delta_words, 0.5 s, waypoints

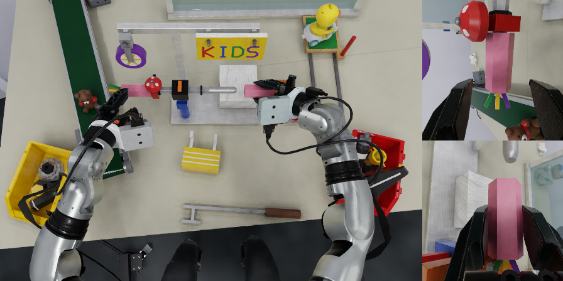R 100 680 311, -69 51 50, 0 -70 71, 29. L -170 652 272, 24 48 84, 1 87 -49, 49. Camera 821, 0 96 28, 100 0 0

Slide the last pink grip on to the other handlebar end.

R left 4 up 6 tipaway 1 ccw 1 close 11 L right 0 tipaway 0
